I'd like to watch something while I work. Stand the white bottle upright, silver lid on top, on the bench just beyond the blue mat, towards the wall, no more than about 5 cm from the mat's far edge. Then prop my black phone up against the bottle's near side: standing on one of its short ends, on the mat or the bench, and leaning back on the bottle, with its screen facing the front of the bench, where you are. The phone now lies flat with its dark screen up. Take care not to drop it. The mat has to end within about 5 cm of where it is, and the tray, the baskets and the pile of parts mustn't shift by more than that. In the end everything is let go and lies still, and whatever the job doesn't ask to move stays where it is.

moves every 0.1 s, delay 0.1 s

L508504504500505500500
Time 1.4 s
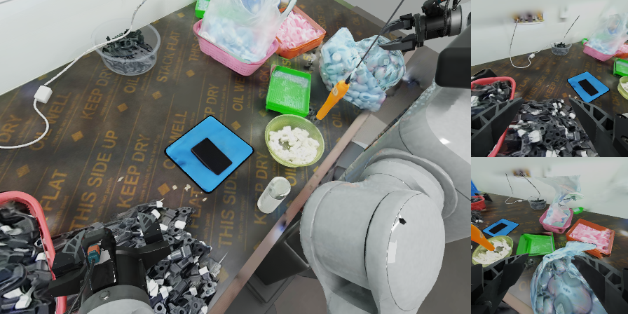C558 R636621441422559522528502596079e693601351 L471622288471559575593498537079e558615214

L517507507500509500500
L534515514500517499500
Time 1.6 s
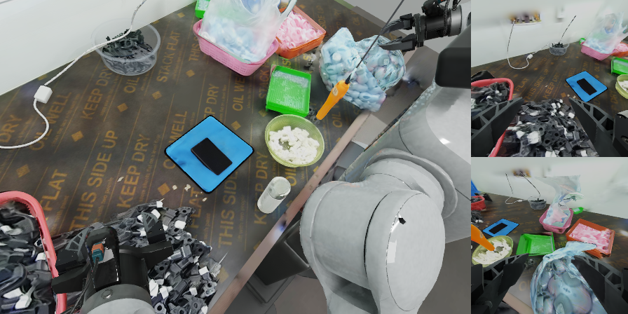C558 R636621441422559522528502596079e693601351 L473622289474559577594498533079e558614214

L547521519500524500500
L554524522500528499500e506479489
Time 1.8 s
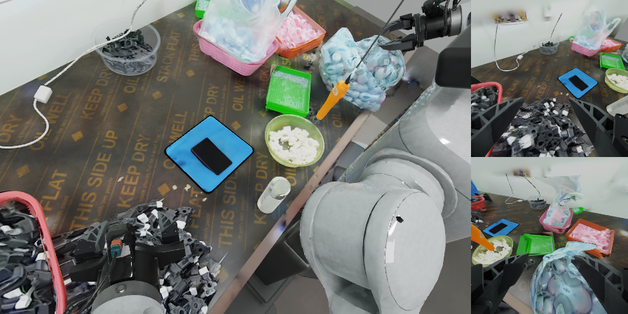C558 R636621441422559522528502596079e693601351 L480625292485559580598499519079e559613213

L557524523501529499500e499475486
L560525524500530499500
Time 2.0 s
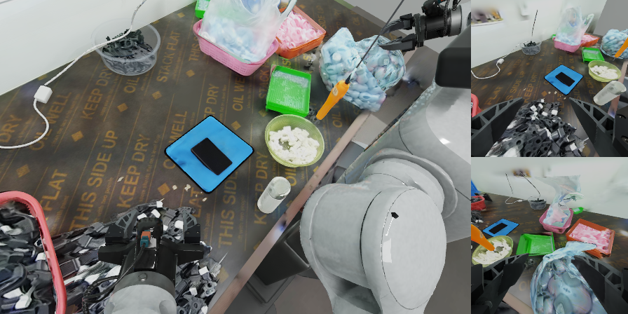C558 R636621441422559522528502596079e693601351 L491630297501558581600500498079e560609211

L560524524500530498500
L559523524500530499500e472479490
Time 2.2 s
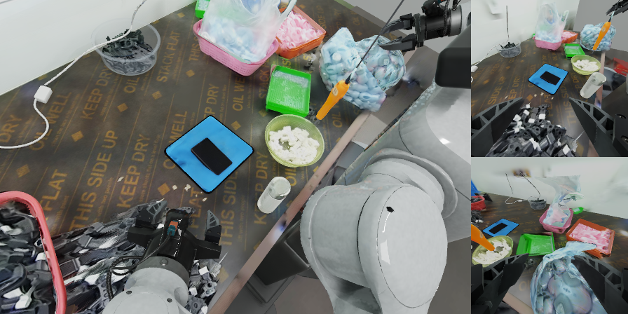C558 R636621441422559522528502596079e693601351 L503635301519558579597499477079e558605209

L559524524500530499500e463475491
L561526522499531499500
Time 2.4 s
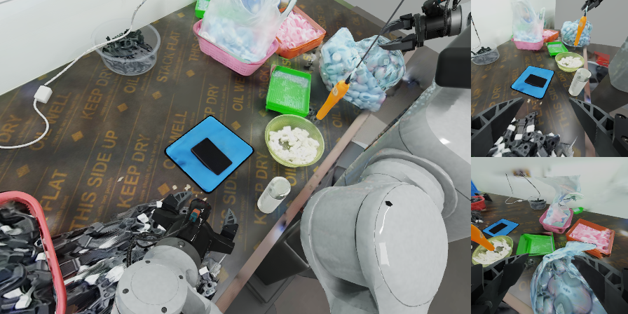C558 R636621441422559522528502596079e693601351 L514639307535558574590500457079e551602207

L560527522500531499500
L555528521501528499500
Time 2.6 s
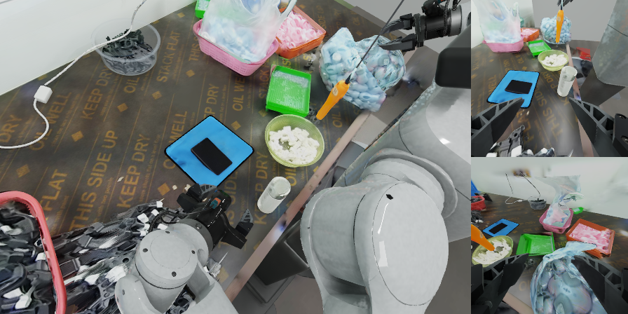C558 R636621441422559522528502596079e693601351 L526645311550558564579500439079e541599207

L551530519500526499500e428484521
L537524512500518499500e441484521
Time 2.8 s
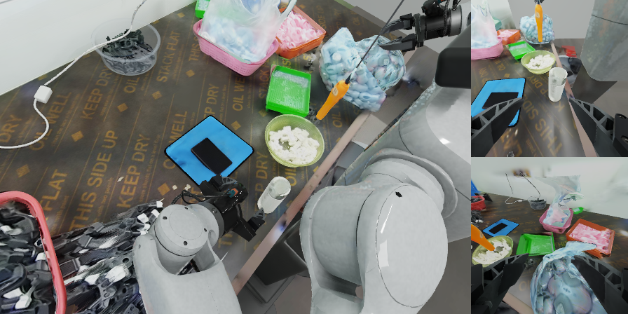C558 R636621441422559522528502596079e693601351 L537650316561558554566501424079e529597210

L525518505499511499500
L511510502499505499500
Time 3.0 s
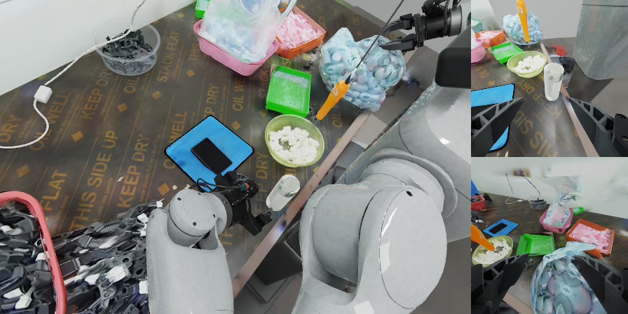C558 R636621441422559522528502596079e693601351 L543655318567557547557500418079e518594214

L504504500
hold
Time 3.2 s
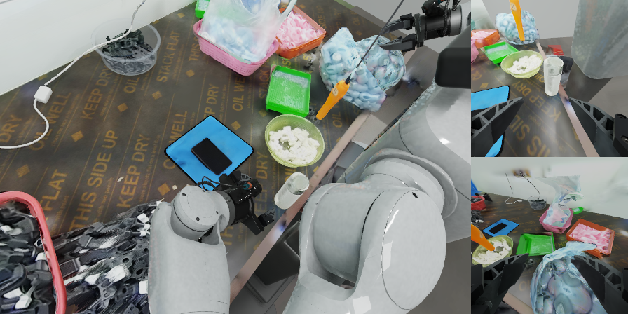C558 R636621441422559522528502596079e693601351 L545656318569557544554500416079e514592216

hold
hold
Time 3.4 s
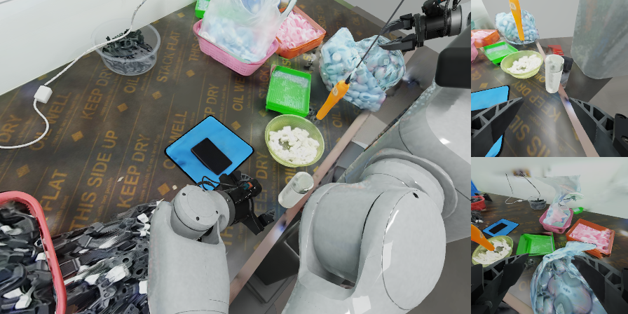C558 R636621441422559522528502596079e693601351 L545656318569557544554499416079e514592216

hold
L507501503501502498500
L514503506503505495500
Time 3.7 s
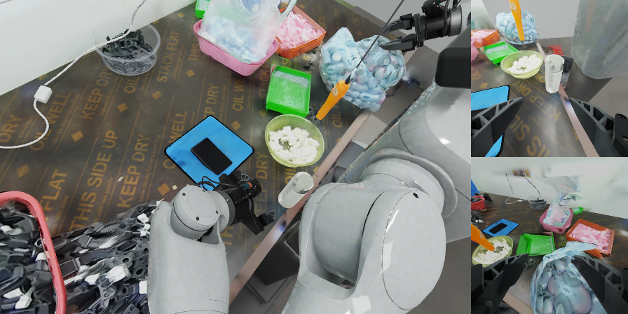C558 R636621441422559522528502596079e693601351 L546656319570557544554500416079e512592217

L529507511504510491500
L540511515505514489500
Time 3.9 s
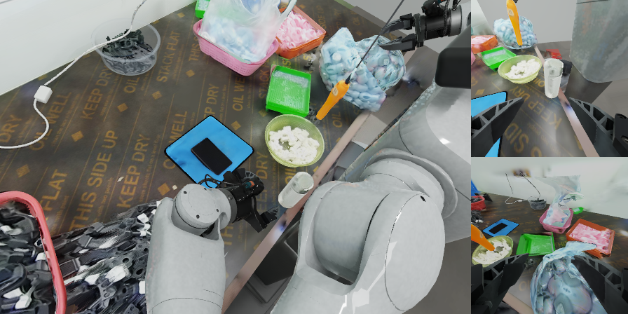C558 R636621441422559522528502596079e693601351 L549657320574552543550500414079e508592220

L549514521505512491500e521579521
L552516527504508493500e525572523
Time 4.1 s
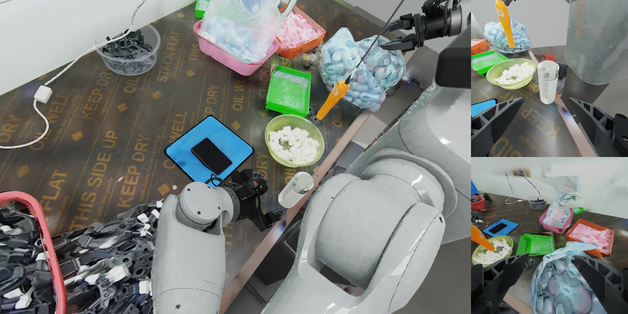C558 R636621441422559522528502596079e693601351 L556660322580547538543499410079e509601223

L541512521503503496500
L529512513
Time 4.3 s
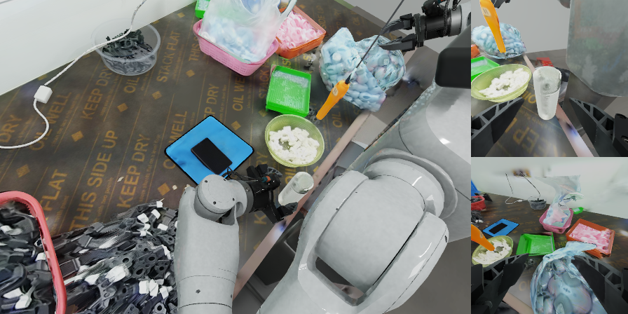C558 R636621441422559522528502596079e693601351 L566663327583543535539500408079e514614228

L522509508
L517506507
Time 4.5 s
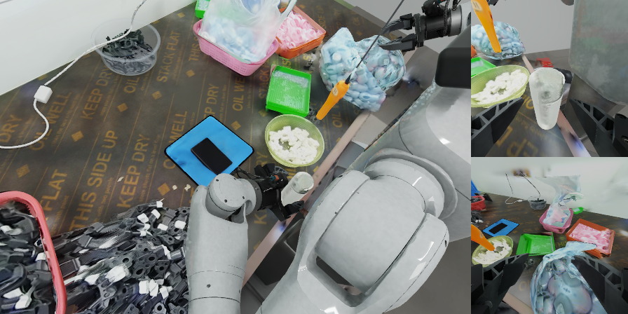C558 R636621441422559522528502596079e693601351 L571665330583543535539500408079e516619229

L508504504
L503501502
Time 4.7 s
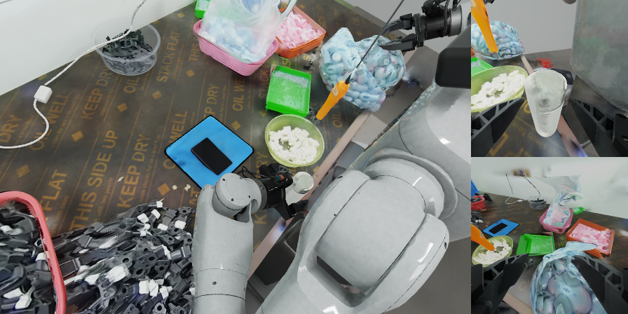C558 R636621441422559522528502596079e693601351 L574667331584542535539500408079e518621230

L500500501500500500460
L500500501500500500460
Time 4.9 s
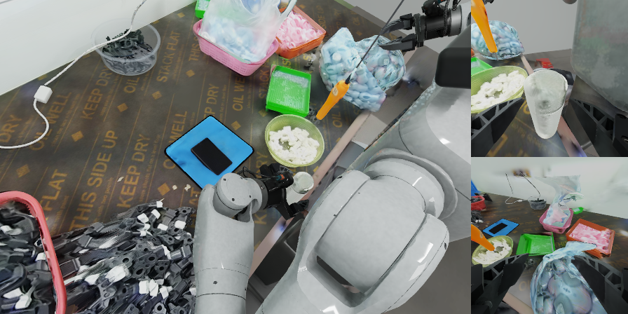C558 R636621441422559522528502596079e693601351 L574667331584542535539500408072e518621231

L501500500500500500460
L501500500500500500460
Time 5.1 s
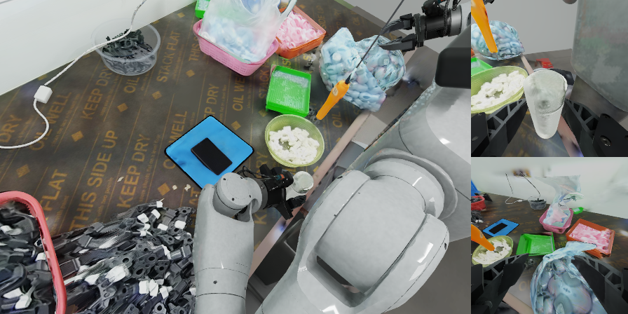C558 R636621441422559522528502596079e693601351 L574667331584542535539500408053e518621231

L501500500500500500460
L501500500500500500460
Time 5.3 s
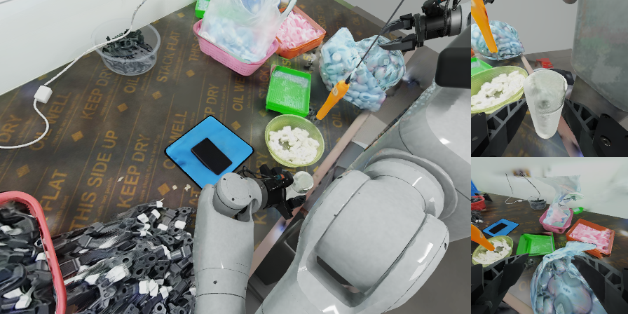C558 R636621441422559522528502596079e693601351 L574667331584542535539500408053e518621231

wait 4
L500492500
L500483500
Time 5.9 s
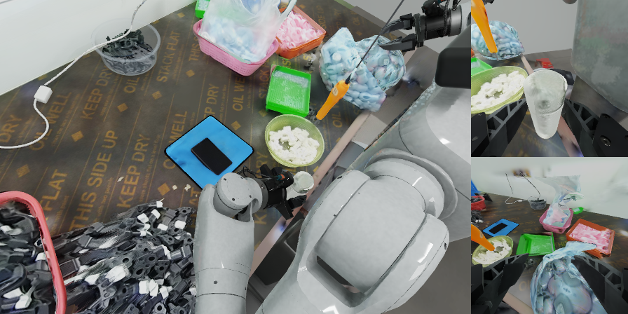C558 R636621441422559522528502596079e693601351 L575666331584542535539500408053e518621230

L499476501
L499476500
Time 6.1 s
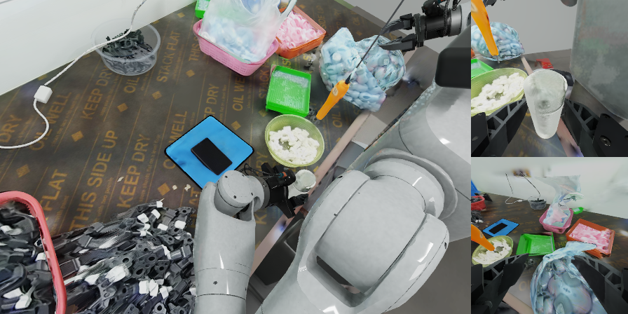C558 R636621441422559522528502596079e693601351 L575663331583542535539499408053e517620230

L499485500
L500494500
